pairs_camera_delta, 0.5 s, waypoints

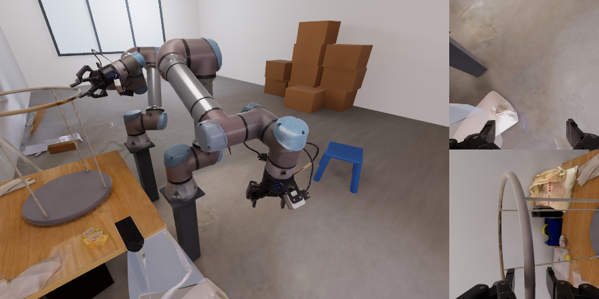R -597 -239 826, -59 63 -51, 21 73 65, 42. L 142 185 668, -4 75 65, 100 6 -1, 87. Camera 1155, 0 -87 -49

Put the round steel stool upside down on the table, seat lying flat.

R: position x=+38 y=-58 z=+22 rotation rx=+5.0 ry=+1.9 rz=-3.4 grip=+40 | L: position x=+0 y=+0 z=+0 rotation rx=+0.0 ry=+0.1 rz=+0.1 grip=-1
